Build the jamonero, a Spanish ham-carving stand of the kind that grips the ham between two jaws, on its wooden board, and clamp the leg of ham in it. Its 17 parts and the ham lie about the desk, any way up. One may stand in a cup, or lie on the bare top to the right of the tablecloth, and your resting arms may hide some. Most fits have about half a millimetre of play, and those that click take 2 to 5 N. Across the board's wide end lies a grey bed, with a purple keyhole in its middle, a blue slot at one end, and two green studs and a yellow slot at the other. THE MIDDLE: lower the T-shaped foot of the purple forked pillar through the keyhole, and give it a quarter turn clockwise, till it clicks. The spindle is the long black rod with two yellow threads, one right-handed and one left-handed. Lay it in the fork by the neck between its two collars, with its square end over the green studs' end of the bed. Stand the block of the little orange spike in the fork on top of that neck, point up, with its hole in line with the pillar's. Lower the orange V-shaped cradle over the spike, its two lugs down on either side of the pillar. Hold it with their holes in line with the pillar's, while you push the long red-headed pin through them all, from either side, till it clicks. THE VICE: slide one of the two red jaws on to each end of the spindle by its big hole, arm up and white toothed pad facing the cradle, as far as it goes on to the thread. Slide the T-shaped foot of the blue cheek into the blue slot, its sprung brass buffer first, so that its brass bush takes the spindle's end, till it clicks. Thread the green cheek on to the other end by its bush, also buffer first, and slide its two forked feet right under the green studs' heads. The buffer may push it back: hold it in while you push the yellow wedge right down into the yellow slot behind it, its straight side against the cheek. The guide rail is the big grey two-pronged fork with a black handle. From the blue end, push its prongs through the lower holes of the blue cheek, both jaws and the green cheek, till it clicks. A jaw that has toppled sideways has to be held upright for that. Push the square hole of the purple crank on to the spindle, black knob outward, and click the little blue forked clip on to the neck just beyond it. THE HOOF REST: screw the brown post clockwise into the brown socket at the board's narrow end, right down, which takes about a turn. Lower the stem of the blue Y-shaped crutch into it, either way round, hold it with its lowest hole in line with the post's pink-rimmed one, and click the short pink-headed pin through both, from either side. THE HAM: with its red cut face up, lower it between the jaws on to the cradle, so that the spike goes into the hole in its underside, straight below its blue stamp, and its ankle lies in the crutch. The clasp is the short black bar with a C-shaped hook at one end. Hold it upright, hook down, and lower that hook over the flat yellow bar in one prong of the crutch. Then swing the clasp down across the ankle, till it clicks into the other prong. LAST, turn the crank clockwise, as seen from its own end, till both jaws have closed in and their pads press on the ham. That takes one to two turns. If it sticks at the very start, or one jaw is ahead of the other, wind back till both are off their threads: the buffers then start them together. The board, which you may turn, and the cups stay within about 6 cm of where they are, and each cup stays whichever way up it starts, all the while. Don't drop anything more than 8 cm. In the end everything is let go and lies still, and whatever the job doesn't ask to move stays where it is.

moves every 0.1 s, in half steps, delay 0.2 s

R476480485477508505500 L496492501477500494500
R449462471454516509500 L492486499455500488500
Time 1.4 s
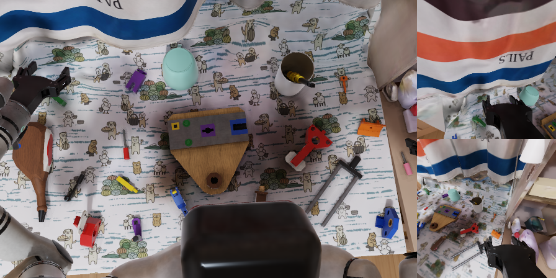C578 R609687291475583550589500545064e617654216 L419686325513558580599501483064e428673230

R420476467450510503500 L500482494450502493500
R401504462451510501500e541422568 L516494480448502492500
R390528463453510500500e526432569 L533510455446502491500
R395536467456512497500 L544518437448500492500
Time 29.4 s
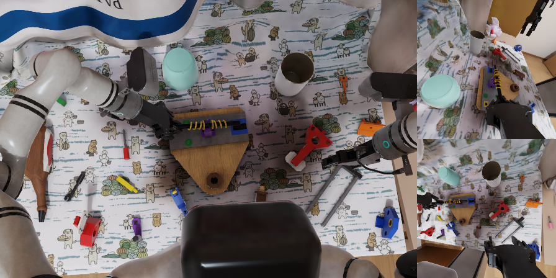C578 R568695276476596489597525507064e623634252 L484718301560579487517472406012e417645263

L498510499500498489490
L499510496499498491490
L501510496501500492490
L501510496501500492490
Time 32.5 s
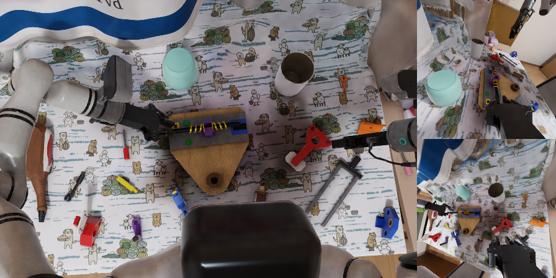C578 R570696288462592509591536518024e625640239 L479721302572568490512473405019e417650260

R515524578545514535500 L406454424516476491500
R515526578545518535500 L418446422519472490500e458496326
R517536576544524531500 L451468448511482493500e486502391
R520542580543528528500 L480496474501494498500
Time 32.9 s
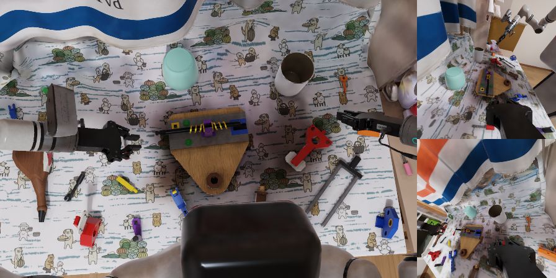C578 R574700307442569543582549530019e616656221 L460708289577563510525485404019e399648232

R527558573541534517500
R530568570538542507500
R529578555529544491500
R529584544521544478500
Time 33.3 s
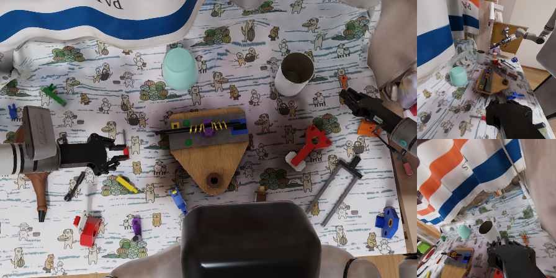C578 R580710322447543573582548531019e599670216 L455706285578561516530487405019e398648220

R530582530513538464500
R525580520506534460500
R522570514504528455500e449506488
R517568511499526455500e483500488
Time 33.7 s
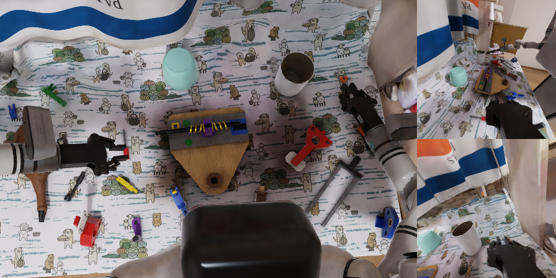C578 R587724330474539589594529515019e580677215 L455706285578561516529487405019e398648220

R521542501498518476500
R514518497497510497500
R504502499
Re511498498
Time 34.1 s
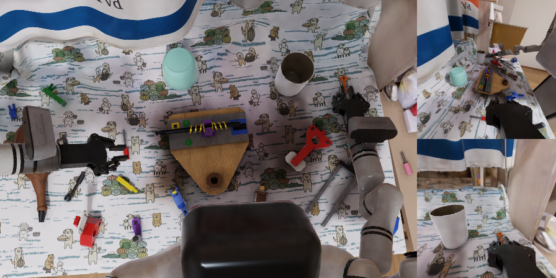C578 R591737333501541591600500499019e573678214 L455706285578561516529487405019e398648220

Re511498498
R504498499
R504498499
hold
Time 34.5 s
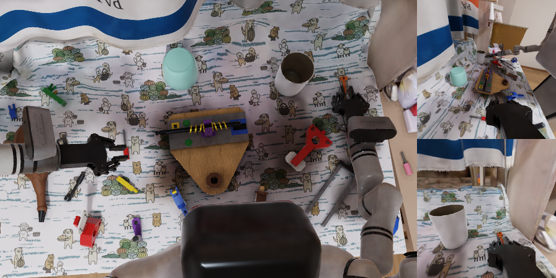C578 R590737333501541591600500499019e575678213 L455706285578561516529487405019e398648220

hold
hold
R501502504
R502504507
R501506509500498500500
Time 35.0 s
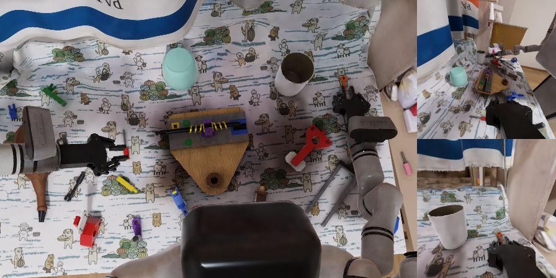C578 R591736333501541591600500499019e575678213 L455706285578561516529487405019e398648220

R497504509e520498509
R497504509e523498506
R504504508
R504504506
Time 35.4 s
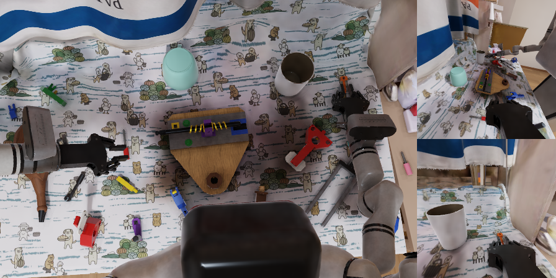C578 R590737334500541591600499500019e576678215 L455706285578561516529487405019e398648220

R500502506
R502504507499498502500
R499504508
R500502506
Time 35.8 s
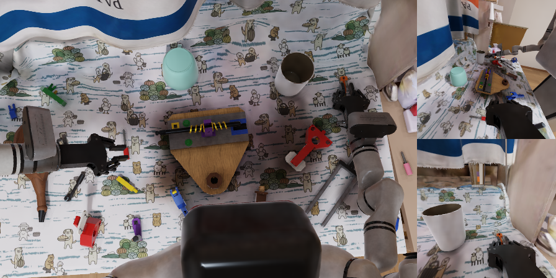C578 R591738336500542591600500500019e578678216 L455706285578561516529487405019e398648220

R498502506
R498502506
R497502508e511498506
R495502507e512498507
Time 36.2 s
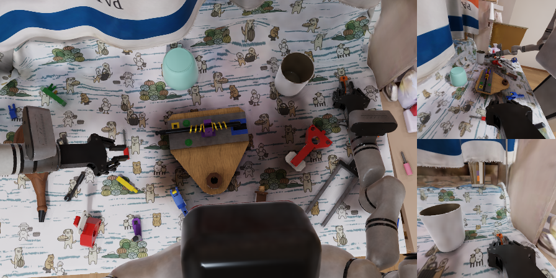C578 R591739337500542591600500501019e579678218 L455706285578561516529487405019e398648220

R502502505
R503502503500500500482
R499502502500500500482
R500500500500500500491
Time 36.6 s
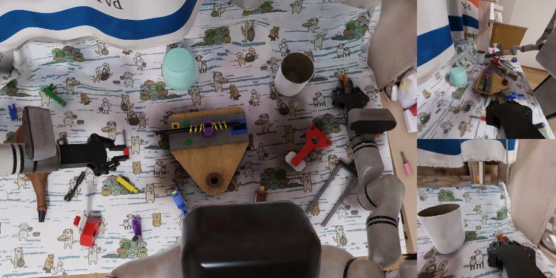C578 R591739338499542591600501501019e581678218 L455706285578561516529487405019e398648220

hold
hold
hold
hold
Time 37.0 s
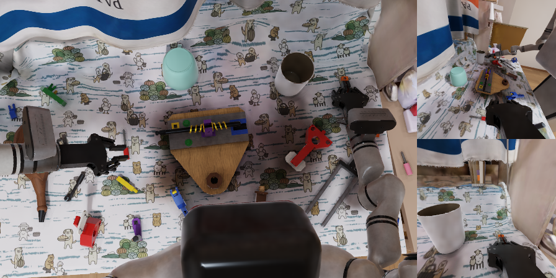C578 R591739338499542591600500501005e581678219 L455706285578561516529487405019e398648220

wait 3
R500478500
R500456500
R506468500
R513494498
R505502498
hold
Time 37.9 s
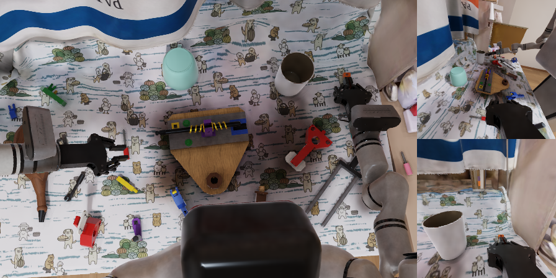C578 R590733338499541591600501501005e587676216 L455706285578561516529487405019e398648220

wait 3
R478478520502478488496
R458456540504456476496
R455440548508446467496
R457442542509448463496
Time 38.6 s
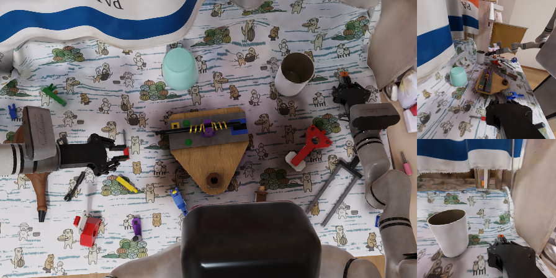C578 R587732340492541591599496511005e591674218 L455706285578561516529487405019e398648220

R453446536512450462496
R450446533516450461496
R449452524516452461496
R450454520516456461496
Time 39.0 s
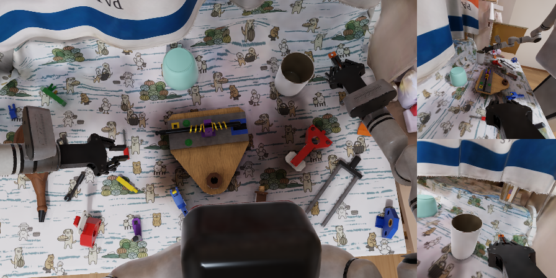C578 R577720348470540586585470544005e606667228 L455706285578561516529487405019e398648220

R448458515519458458496
R445458512522458457496
R443464505520458456496
R444462501522460457496
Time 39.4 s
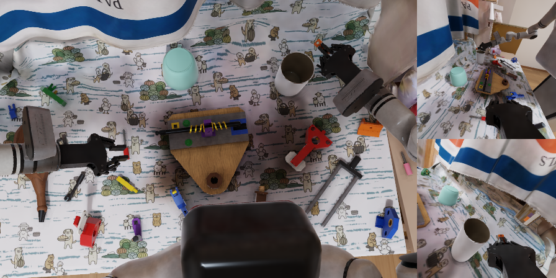C578 R567712351455541580555443560005e611661236 L455706285578561516529487405019e398648220

R444466495523462455496e518468532
R443470492521464454496
R443472488522464451496
R447472487524464451496
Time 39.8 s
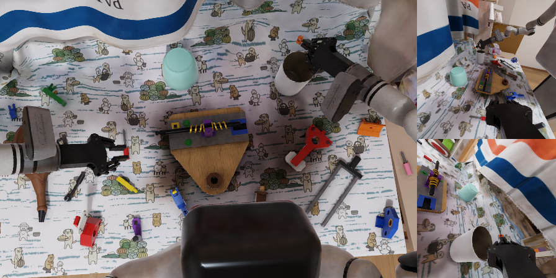C578 R555705350447545572517423561005e615654243 L455706285578561516529487405019e398648220

R447472483525462447496e505468534
R444478478523464449496
R439488468521464448496
R436494460516466449496
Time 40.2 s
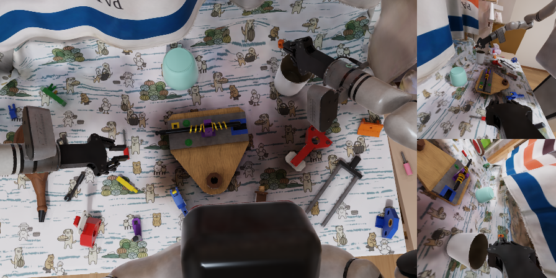C578 R544701347446553566481416551005e619645251 L455706285578561516529487405019e398648220

R435494457514466450496
R433496455512466449496
R432504448508468448496
R427504444506466449496
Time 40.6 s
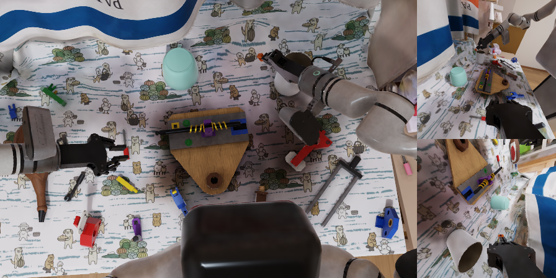C578 R533700338452565559440427532005e614646258 L455706285578561516529487405019e398648220

R425510437499466449496
R427512431497466450496
R424520422490466450496
R423526419487466448496
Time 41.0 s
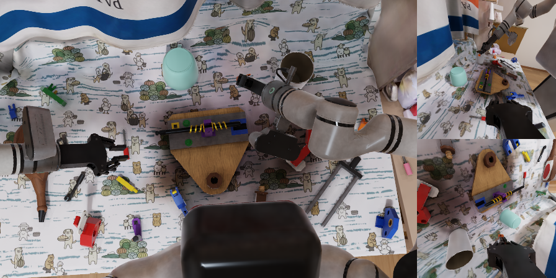C578 R519703325469581550410459511005e595641277 L455706285578561516529487405019e398648220

R425528418484470456496e342484526
R433530421482474462496e359494502
R456538444485484476496
R470542464491490488496
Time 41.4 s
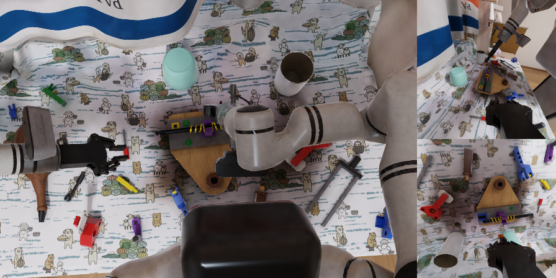C578 R506709310490592537401492494005e567637287 L455706285578561516529487405019e398648220

R490528486496496494496
R492508493
hold
hold
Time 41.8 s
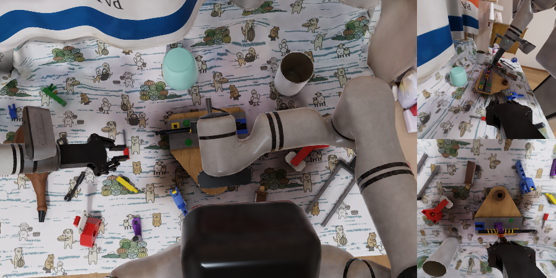C578 R501715304496595531401500488005e556638286 L455706285578561516529487405019e398648220

hold
hold
hold
hold
hold
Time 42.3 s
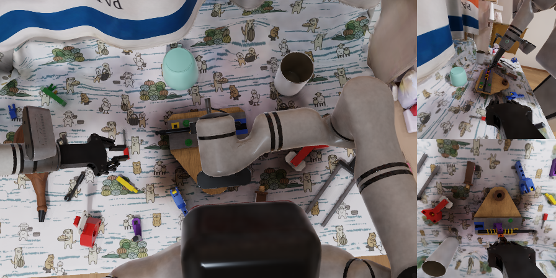C578 R501715304496595531401500488005e556638286 L455706285578561516529487405019e398648220

R499504502498500499496
R499506502494500500496
R497506501493500502496
R497504503494502500496
R500504506494502500496
R497504503
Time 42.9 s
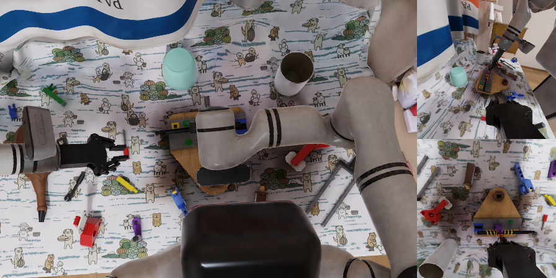C578 R501716304497596528401500488005e556638286 L455706285578561516529487405019e398648220

R499504504
R500502506
R501502504506500500496
R499502502510500501496
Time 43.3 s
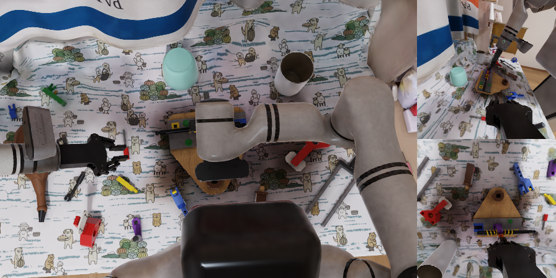C578 R500717304497597525401500488005e556638286 L455706285578561516529487405019e398648220

R500504500515498501496e500498500
R500504500516500502496e499498502
R498502499516498504496
R498502499514498503496
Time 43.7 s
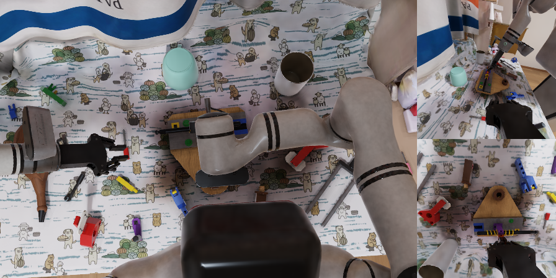C578 R501718304496595532401500489005e556638286 L455706285578561516529487405019e398648220

R500502500508498501496
R501504498506498500496
R503504499508500501496
R501504498508500501496
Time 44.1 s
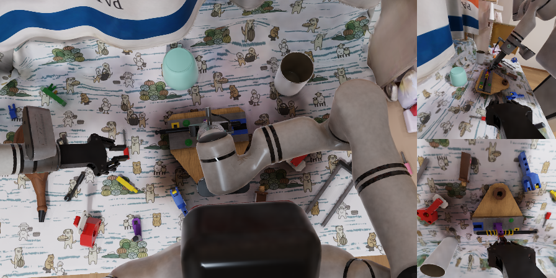C578 R500718304495592540401499489005e555639285 L455706285578561516529487405019e398648220

R501506498e493492502
R501506498e495490502
R501506498
R501506498
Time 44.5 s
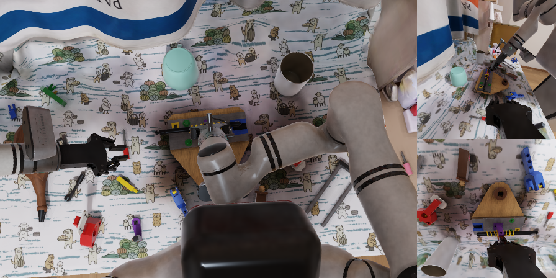C578 R500719304494590543401499489005e554639285 L455706285578561516529487405019e398648220

R501504498
R500500500
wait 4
R500500500500500500514
R500500500500500500510
R500500500500500500507
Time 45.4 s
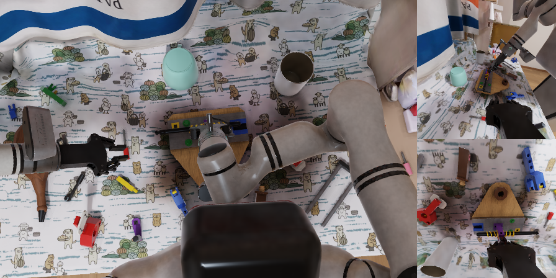C578 R500719304494590543401499489006e554639285 L455706285578561516529487405019e398648220

hold
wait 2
R501476498
R501452496
R502442524500490487500
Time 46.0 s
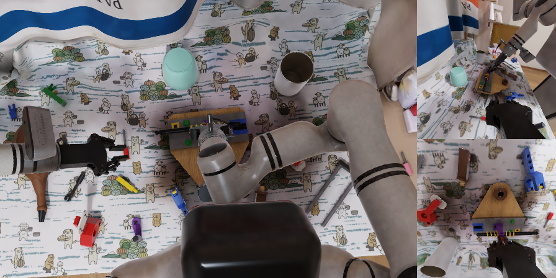C578 R500719303494590543401499489014e554639285 L455706285578561516529487405019e398648220

R505444551501478473500
R544452560500470466500
R585464554495462460500
R622476540494464464500
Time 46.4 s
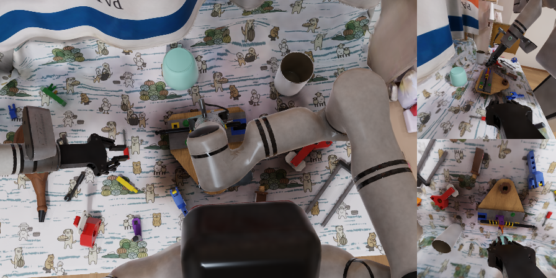C578 R502709309500591542404512476014e553630288 L455706285578561516529487405019e398648220

R636484523495468473500
R645496505494472476500
R644500501492474480500
R643506492491472484500
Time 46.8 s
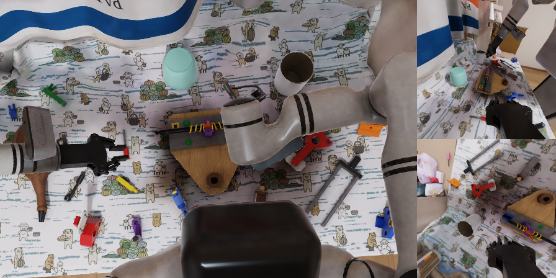C578 R525704315510591540419531450014e568622290 L455706285578561516529487405019e398648220

R646508491493474485500e635490461
R643512487494474487500e635490444
R640516484493474489500
R645522482493474489500
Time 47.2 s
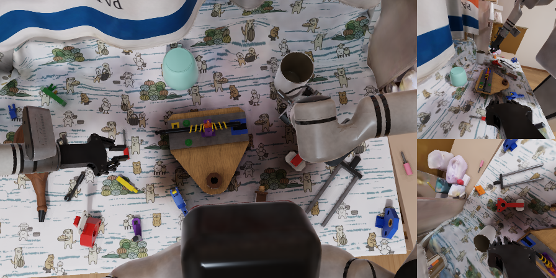C578 R552706313513592537437536431014e593618285 L455706285578561516529487405019e398648220

R643526481493472489500
R642534479493470491500
R638540477492468493500
R635554478491462495500e553472406
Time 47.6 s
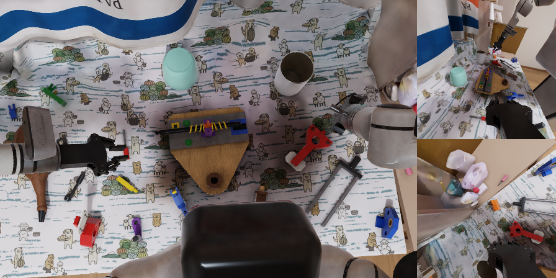C578 R579711309510593535459536416014e615612268 L455706285578561516529487405019e398648220

R626564480491458495500e534486429
R576542483494480498500
R524512492
R495500502
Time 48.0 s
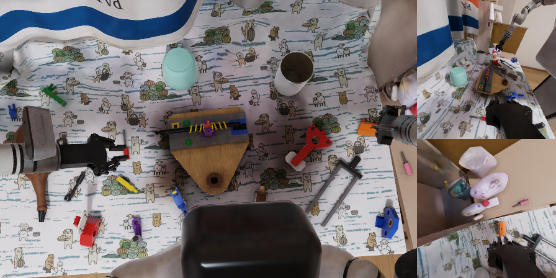C578 R603722305505595531486532406014e625607252 L455706285578561516529487405019e398648220

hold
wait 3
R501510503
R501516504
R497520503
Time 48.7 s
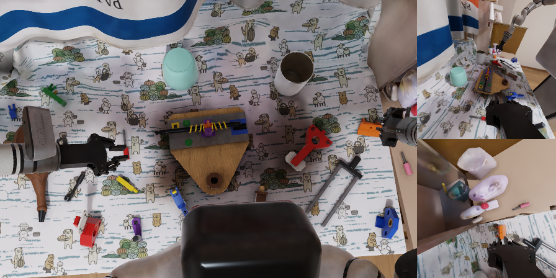C578 R605723305505595532486532406014e626607252 L455706285578561516529487405019e398648220

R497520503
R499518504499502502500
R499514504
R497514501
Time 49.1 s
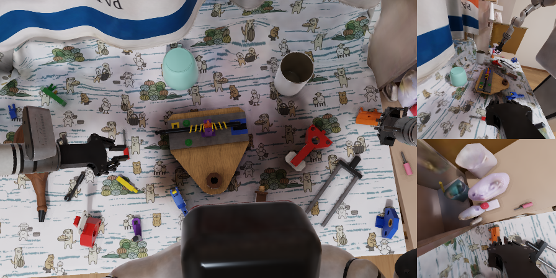C578 R605726306505595532486532406014e626610253 L455706285578561516529487405019e398648220

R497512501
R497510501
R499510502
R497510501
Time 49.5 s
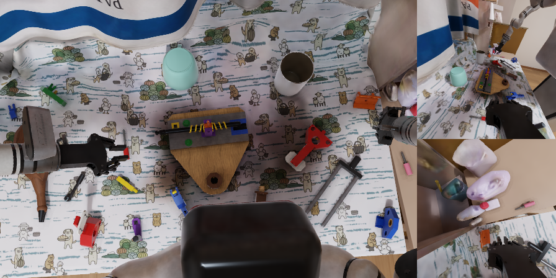C578 R605728307504595531485532406014e625612253 L455706285578561516529487405019e398648220

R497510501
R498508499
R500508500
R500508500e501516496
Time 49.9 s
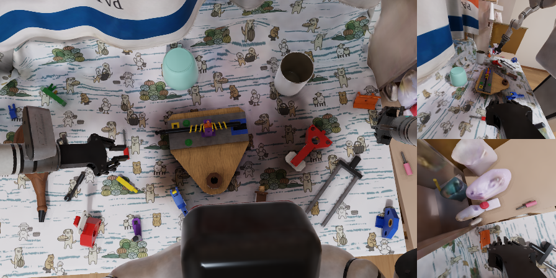C578 R605730308504595531485532406014e625614254 L455706285578561516529487405019e398648220

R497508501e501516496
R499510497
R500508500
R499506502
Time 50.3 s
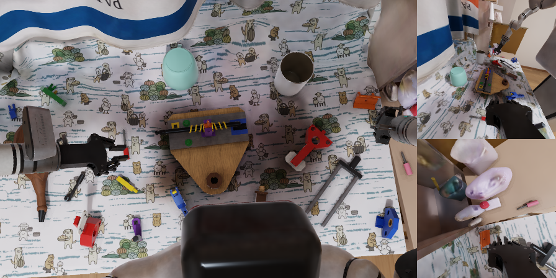C578 R605731308504595531485532406014e626616253 L455706285578561516529487405019e398648220

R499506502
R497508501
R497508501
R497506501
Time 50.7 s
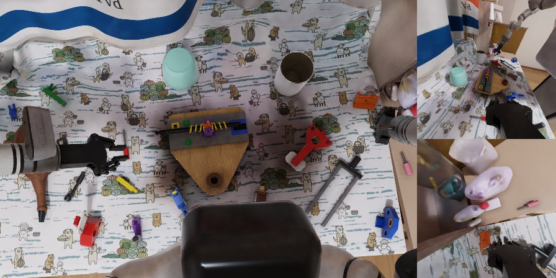C578 R605732308504595531485532406014e625617254 L455706285578561516529487405019e398648220

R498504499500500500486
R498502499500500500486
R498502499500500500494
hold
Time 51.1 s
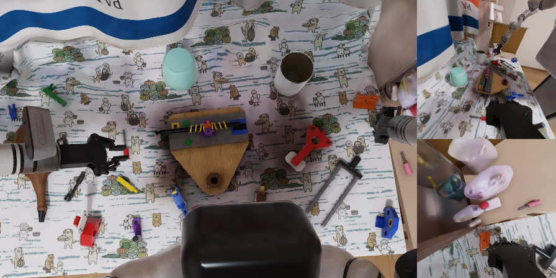C578 R605733309504595531485532406007e625617254 L455706285578561516529487405019e398648220

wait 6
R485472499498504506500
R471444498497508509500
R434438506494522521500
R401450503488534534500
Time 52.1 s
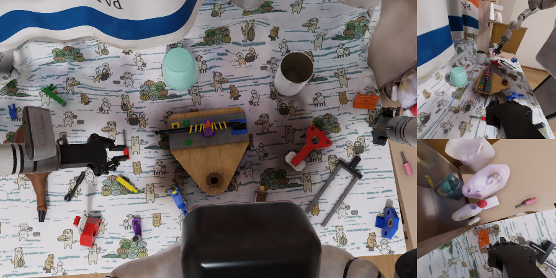C578 R603732307503595530483530406000e625616254 L455706285578561516529487405019e398648220

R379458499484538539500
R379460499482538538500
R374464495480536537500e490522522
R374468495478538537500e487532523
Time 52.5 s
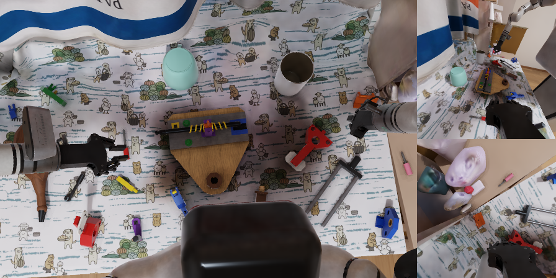C578 R586721308489596524457517411000e624610257 L455706285578561516529487405019e398648220

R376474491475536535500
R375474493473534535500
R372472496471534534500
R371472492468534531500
